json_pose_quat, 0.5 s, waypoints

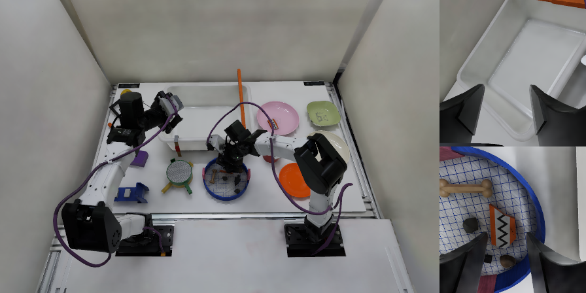R 274 -4 36, 10 51 -85, 98 -19 0, 48. L 362 183 276, 68 -67 -31, -73 -55 -41, 57. Camera -201 36 959, 52 0 -85, -1 -100 0
{"right": {"position": [0.274, -0.004, 0.036], "rotation": [0.175, -0.743, -0.612, -0.208], "gripper": 0.048}, "left": {"position": [0.362, 0.183, 0.276], "rotation": [0.096, 0.662, -0.466, 0.578], "gripper": 0.057}}

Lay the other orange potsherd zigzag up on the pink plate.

{"right": {"position": [0.269, -0.004, 0.018], "rotation": [0.172, -0.745, -0.614, -0.198], "gripper": 0.049}, "left": {"position": [0.362, 0.184, 0.275], "rotation": [0.098, 0.662, -0.466, 0.579]}}
